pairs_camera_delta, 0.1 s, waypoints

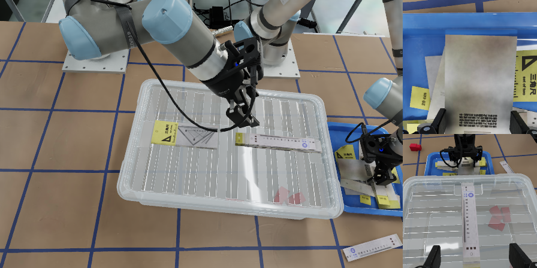R 127 -57 615, 61 43 67, -9 87 -49, 79. L 553 121 863, 2 51 86, 9 -86 51, 73. Camera 830, 6 -49 -87

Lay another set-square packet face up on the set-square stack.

R: position x=+25 y=-52 z=-72 rotation rx=+10.6 ry=+8.8 rz=+9.3 grip=+9 | L: position x=-3 y=-54 z=-96 rotation rx=-0.4 ry=+1.3 rz=+6.8 grip=-12
